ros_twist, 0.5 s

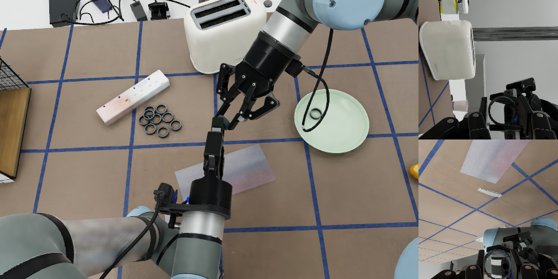R 486 -31 252, -54 57 -62, -73 -69 0, 31. L 468 -13 253, 99 -13 -1, 1 0 100, 37. Camera 181 -21 813, 42 4 -90, -3 -100 -6

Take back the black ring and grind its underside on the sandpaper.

right_twist: {linear: {x: 0.012, y: -0.021, z: -0.029}, angular: {x: -0.06, y: -0.22, z: 0.13}}
right_gripper: {position: 0.001}
left_twist: {linear: {x: -0.023, y: 0.034, z: -0.024}, angular: {x: 0.09, y: 0.06, z: -0.10}}
left_gripper: {position: 0.054}
